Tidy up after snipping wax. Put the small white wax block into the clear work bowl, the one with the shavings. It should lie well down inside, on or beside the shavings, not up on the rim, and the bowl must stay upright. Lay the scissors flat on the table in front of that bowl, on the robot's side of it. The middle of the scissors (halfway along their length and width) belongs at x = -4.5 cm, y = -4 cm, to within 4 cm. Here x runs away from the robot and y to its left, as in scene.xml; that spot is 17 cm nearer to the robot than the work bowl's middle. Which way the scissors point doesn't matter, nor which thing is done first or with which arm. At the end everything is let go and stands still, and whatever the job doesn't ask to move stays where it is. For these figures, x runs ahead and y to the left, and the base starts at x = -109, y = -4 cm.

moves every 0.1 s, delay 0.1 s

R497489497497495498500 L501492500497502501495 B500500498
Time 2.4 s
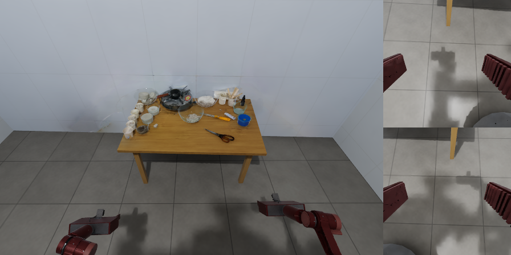C543 R594720353497583555600502503092e603649221 L400723339501581558600498502092e396647206 E500544

R491476498495491497500 L500482502495504501495
R478468490493486496488 L506472503491507502488
R466462482490481494488 L511464506488509503489
R459465479489479494488 L516464507488510503487
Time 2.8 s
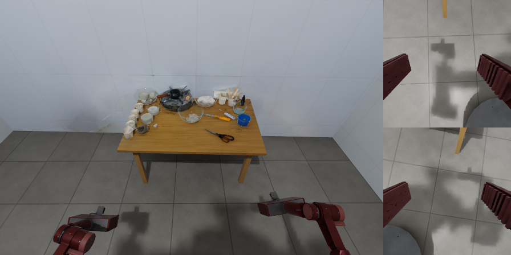C543 R589711348494589545598497520083e606648224 L403716338503588547600500494079e393647212 E500544

R457469477489479494491 L519465508488509504489
R456472478489480494489 L522466510488509504487
R455473477489480494490 L524467510487510503489
R454476476490480494488 L526469510488510503486
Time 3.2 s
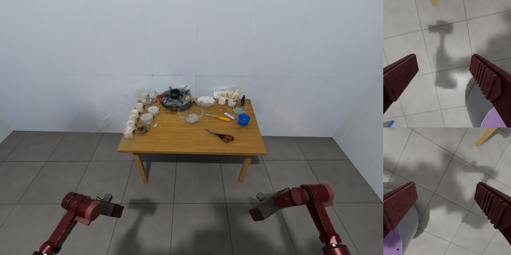C543 R571699337492596525586494551067e605648234 L412702340504596528597503478060e392647231 E500544

R453477476490479494491 L527470511488510503489
R452478475489479493500 L527471510488509503500
R453478475489480493500 L527471511488509503500
R463482482492485496500 L522476510491507502500
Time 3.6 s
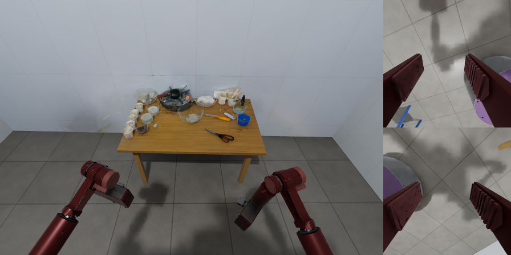C543 R552689325497600506565497576057e597647246 L424691342502600507593501462049e398643253 E500544

R474487489495489498500 L516483508495505501500
R485493496498494499500 L508492504498502501500
R494496501 L502496503
R498498502 L500499502
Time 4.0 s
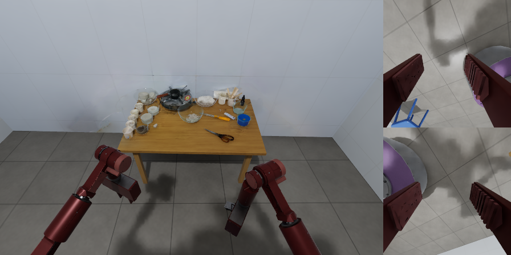C543 R543686320500600499554501584057e591645253 L430685344500600500590500455048e402639263 E500544

R498498502 L499499502
R497498501 L499499502
R497498501
R499499501
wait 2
B505500500
B510500500
B514500500
B518499500
B519499500
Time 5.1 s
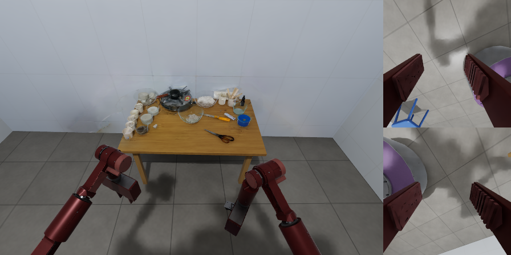C543 R543685320500600499554501584057e591645253 L430685344500600500590500456048e403639264 E500544

B520499500
B520499500
B520499500
B519499500
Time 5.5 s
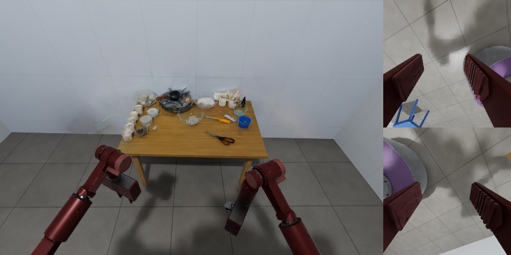C543 R543685320500600499554501584057e591645253 L430685344500600500590500456048e403639263 E500544

B519498500
B519498501
B520498500
B520498500
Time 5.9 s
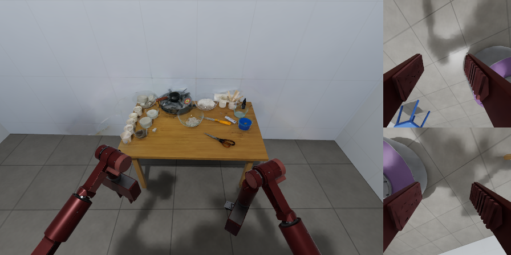C543 R542685320500600499554501584057e591645253 L430685344500600500590500456048e403639263 E500544

B520498500
B520498500
B519498500
B519498500
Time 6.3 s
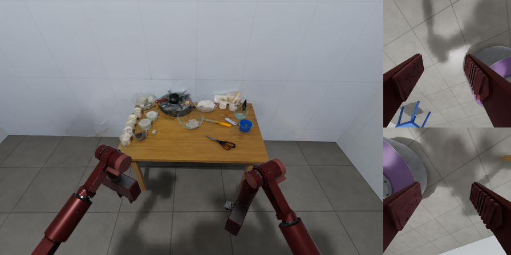C543 R542685320500600499554501584057e591645253 L430685344500600500590500456048e403639263 E500544

B519498500
B519498500
B520498500
B520498500
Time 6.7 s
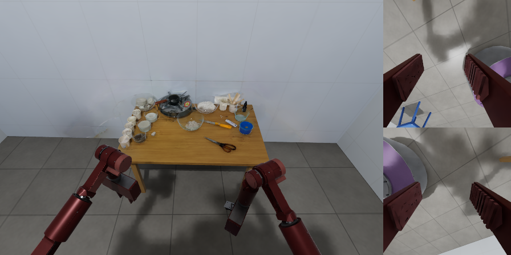C543 R542685320500600499554501584057e591645253 L430685344500600500590500456048e403639263 E500544

B520498500
B520498500
B520498500
B519498500
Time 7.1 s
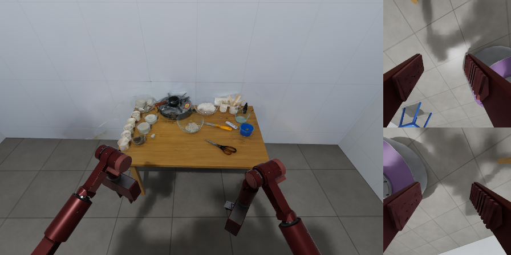C543 R542685320500600499554501584057e591645253 L430685344500600500590500456048e403639263 E500544

B519498500
B519498500
B520498500
B520498500
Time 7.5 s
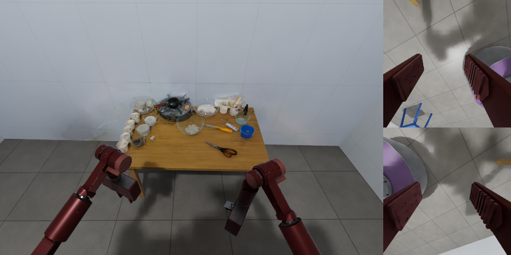C543 R542685320500600499554501584057e591645253 L430685344500600500590500456048e403639264 E500544

B520498500
B520498500
B519498500
B519497500
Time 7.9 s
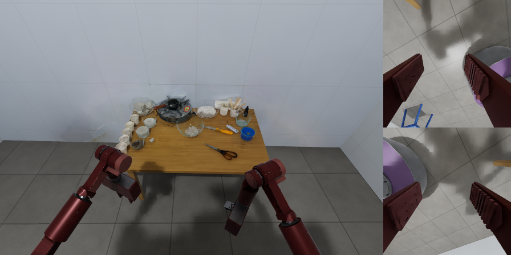C543 R542685320500600499554501584057e591645253 L430685344500600500590500456048e403639263 E500544

B519497500
B519497500
B520498500
B520498500
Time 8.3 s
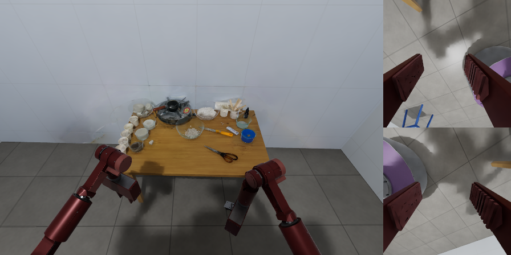C543 R542685320500600499554501584057e591645253 L430685344500600500590500456048e403639263 E500544

B520498500
B520498500
B520498500
B519498500
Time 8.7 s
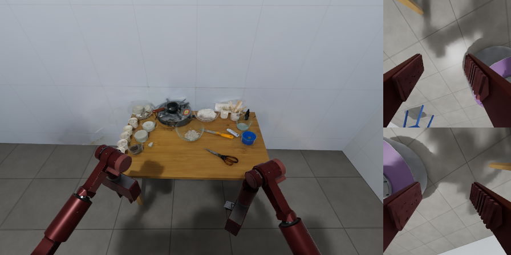C543 R542685320500600499554501584057e591645253 L430685344500600500590500456048e403639263 E500544

B519498500
B519498500
B519498500
B520498500
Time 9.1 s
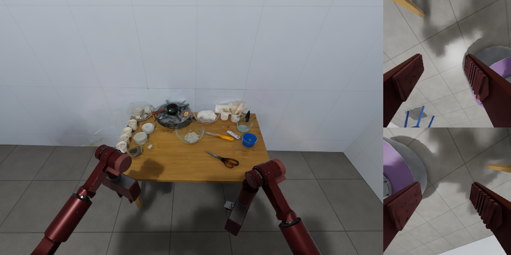C543 R542685320500600499554501584057e591645253 L430685344500600500590500456048e403639263 E500544

B520498500
B520498500
B520498500
B520498500
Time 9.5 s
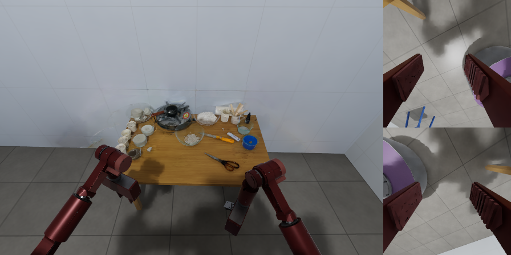C543 R542685320500600499554501584057e591645253 L430685344500600500590500456048e403639263 E500544

B519498500
B519498500
B519498500
B520498500
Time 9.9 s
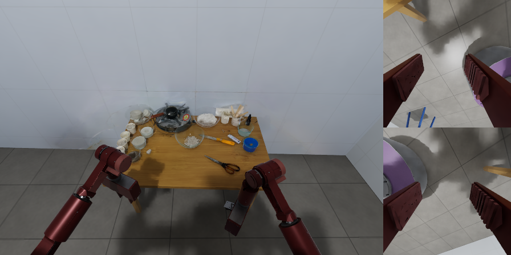C543 R542685320500600499554501584057e591645253 L430685344500600500590500456048e403639264 E500544

B520498500
B520498500
B520498500
B519498500
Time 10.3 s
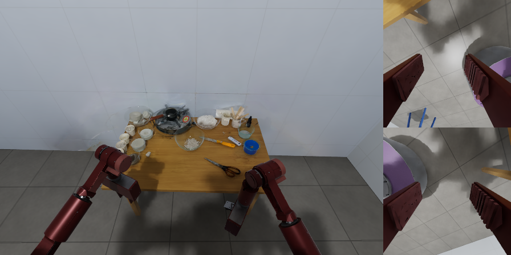C543 R542685320500600499554501584057e591645253 L430685344500600500590500456048e403639263 E500544

B519498500
B519497500
B520497500
B520498500
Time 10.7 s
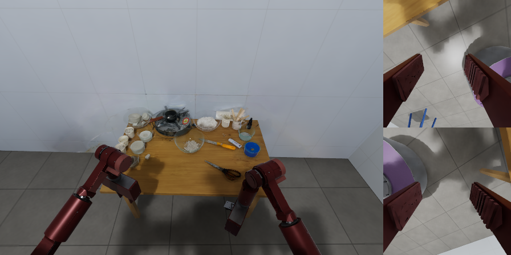C543 R542685320500600499554501584057e591645253 L430685344500600500590500456048e403639264 E500544

B520498500
B520498500
B519498500
B519498500
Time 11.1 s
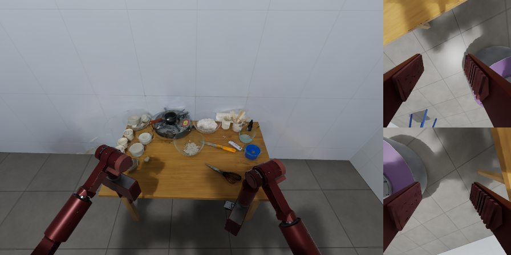C543 R542685320500600499554501584057e591645253 L430685344500600500590500456048e403639263 E500544

B519498500
B520498500
B520498500
B520498500
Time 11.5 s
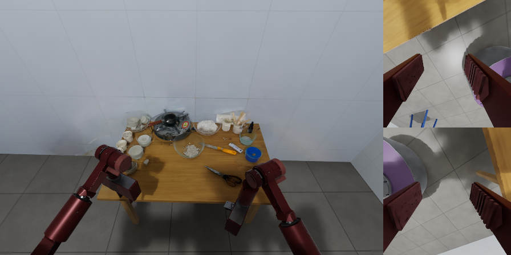C543 R542685320500600499554501584057e591645253 L430685344500600500590500456048e403639263 E500544

B520498500
B519498500
B519498500
B519498500
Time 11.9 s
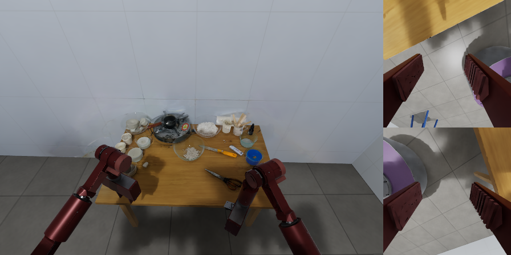C543 R542685320500600499554501584057e591645253 L430685344500600500590500456048e403639263 E500544

B520498500
B520498500
B520497500
B520497500
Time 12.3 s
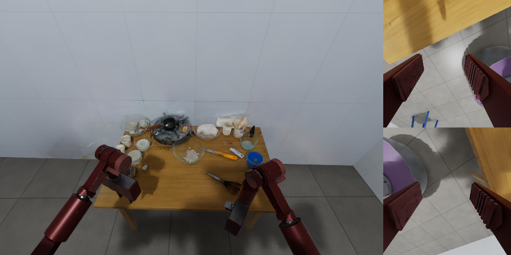C543 R542685320500600499554501584057e591645253 L430685344500600500590500456048e403639263 E500544

B519498500
B519498500
B519498500
B520498500
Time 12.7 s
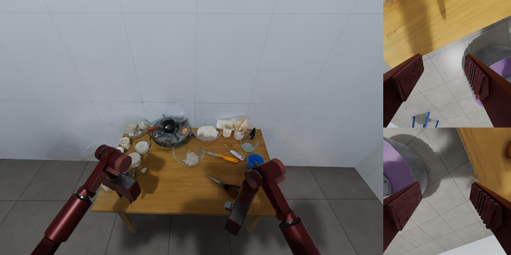C543 R542685320500600499554501584057e591645253 L430685344500600500590500456048e403639264 E500544

B520498500
B520498500
B520498500
B519498500
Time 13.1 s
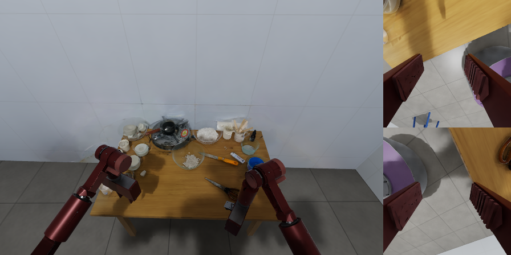C543 R542685320500600499554501584057e591645253 L430685344500600500590500456048e403639263 E500544

B519498500
B519498500
B520498500
B520498500
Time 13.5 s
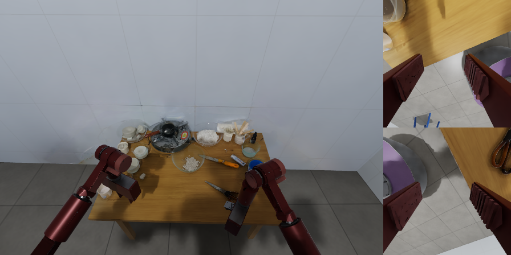C543 R542685320500600499554501584057e591645253 L430685344500600500590500456048e403639264 E500544

B520498500
B520498500
B519498500
B519498500
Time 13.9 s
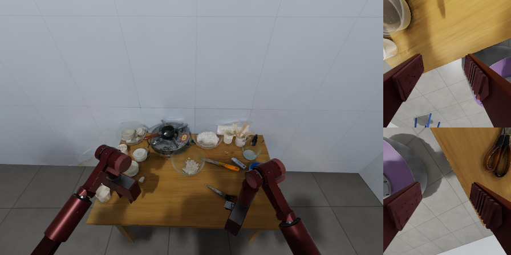C543 R542685320500600499554501584057e591645253 L430685344500600500590500456048e403639263 E500544

B519497500
B520497500
B520497500
B520498500
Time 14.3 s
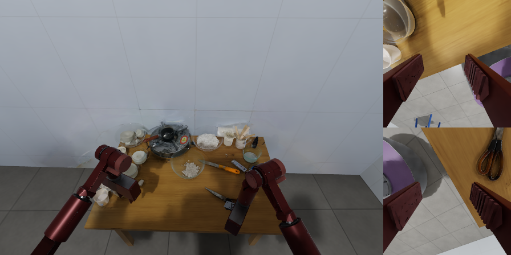C543 R542685320500600499554501584057e591645253 L430685344500600500590500456048e403639263 E500544

B520498500
B519498500
B519498500
B519498500
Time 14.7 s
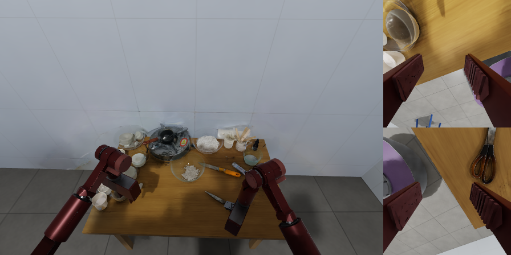C543 R542685320500600499554501584057e591645253 L430685344500600500590500456048e403639263 E500544

B520498500
B520498500
B520498500
B520498500
